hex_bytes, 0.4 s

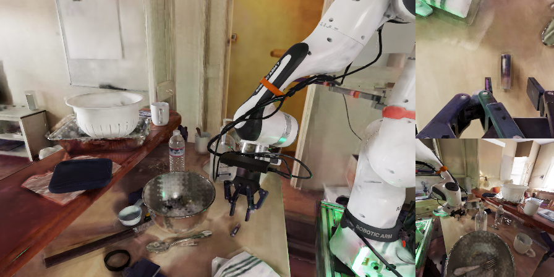R 112 481 571, -18 89 -41, -86 6 51, 47. Camera 528, 1 38 93, 100 -3 0

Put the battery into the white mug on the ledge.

7E38058C0800800800797
